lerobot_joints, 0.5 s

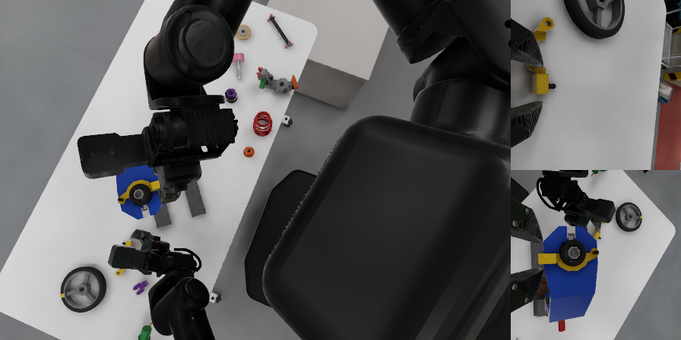R joints -94 -41 92 -128 -144 33 -67, 358 6 368, 35 28 -90, 60 -80 -2, 33. L joints -13 31 -50 -83 62 8 46, 475 204 16, 70 14 -71, 19 -98 -1, 44. Camera 161 16 958, 7 -16 -98, -93 -38 0
{"right_j1.pos": -94.2, "right_j2.pos": -41.1, "right_j3.pos": 92.1, "right_j4.pos": -127.8, "right_j5.pos": -143.6, "right_j6.pos": 33.4, "right_j7.pos": -66.8, "right_grip.pos": 34, "left_j1.pos": -13.4, "left_j2.pos": 30.6, "left_j3.pos": -50.0, "left_j4.pos": -83.0, "left_j5.pos": 61.5, "left_j6.pos": 7.7, "left_j7.pos": 46.1, "left_grip.pos": 46}

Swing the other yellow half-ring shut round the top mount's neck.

{"right_j1.pos": -94.2, "right_j2.pos": -41.1, "right_j3.pos": 92.1, "right_j4.pos": -127.8, "right_j5.pos": -143.6, "right_j6.pos": 33.4, "right_j7.pos": -66.8, "right_grip.pos": 34, "left_j1.pos": -13.7, "left_j2.pos": 30.3, "left_j3.pos": -49.9, "left_j4.pos": -82.2, "left_j5.pos": 61.8, "left_j6.pos": 7.5, "left_j7.pos": 45.3, "left_grip.pos": 0}
